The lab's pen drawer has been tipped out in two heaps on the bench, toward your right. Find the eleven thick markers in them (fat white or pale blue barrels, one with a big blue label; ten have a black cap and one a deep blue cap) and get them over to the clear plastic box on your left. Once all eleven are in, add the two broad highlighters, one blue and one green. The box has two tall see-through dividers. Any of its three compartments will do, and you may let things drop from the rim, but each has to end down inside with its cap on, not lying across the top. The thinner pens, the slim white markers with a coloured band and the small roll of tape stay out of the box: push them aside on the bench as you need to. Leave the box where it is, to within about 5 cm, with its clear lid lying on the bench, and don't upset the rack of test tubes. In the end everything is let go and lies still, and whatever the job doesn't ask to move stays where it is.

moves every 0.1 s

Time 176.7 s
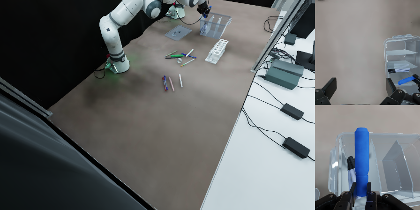C556 R607674613545585528576481438021e479607529 L669601640503600506438506421088e571552705

R498499500500500500513
R491497492500500500513
R483495484500500500505
R466490466500503503500
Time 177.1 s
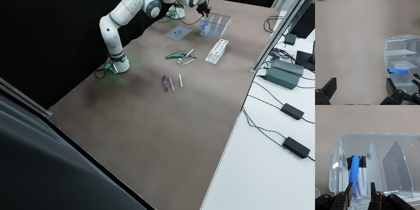C556 R606673613545584529575481437034e478604528 L669601640503600506438506421088e571552705

R449487448500506506500
R432485431500510511493
R419485421500513514493
R410490417500516517494
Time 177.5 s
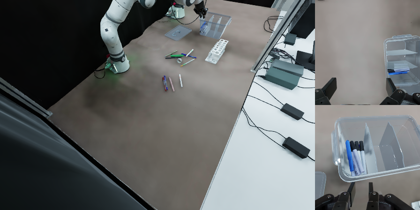C556 R594669598541588524570487430027e471585518 L669601640503600506438506421088e571552705

R406495416501518518500
R405502417501521519500
R406507418500522519500
R409509419499524519500
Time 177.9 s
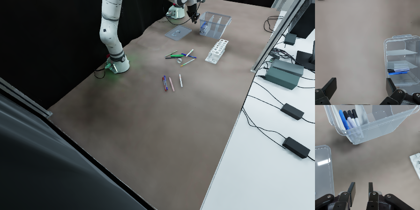C556 R571669575529594517557497418027e456567509 L669601640503600506438506421088e571552705

R411508420499525519500
R413507422498526518500
R415505422498526516500
R417508424498525514500
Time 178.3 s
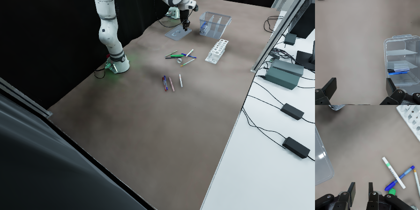C556 R549672554515599508535502406027e441558504 L669601640503600506438506421088e571552705

R418511424497525513500
R421521426497523511500
R423529430497522510500
R432539440498518508500
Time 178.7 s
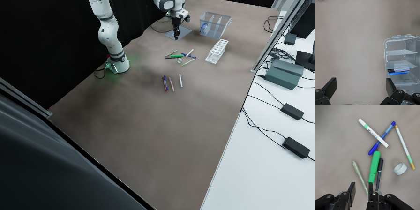C556 R528679533503600500515499401027e428553502 L669601640503600506438506421088e571552705

R440545449500515506500
R458538465501510502500
R472530476502506500500
R484515487503504499500
